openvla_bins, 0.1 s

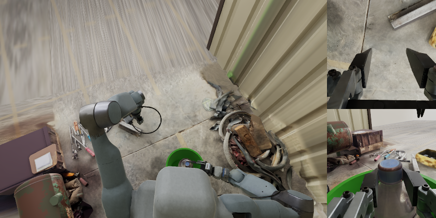R 150 343 1246, -95 -21 22, 29 -87 41, 32. L -166 81 1306, -3 43 90, -62 -72 32, 46. Camera 1591, 1 -42 -91

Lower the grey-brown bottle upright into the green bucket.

128 129 129 128 128 128 0 128 128 128 128 128 128 117
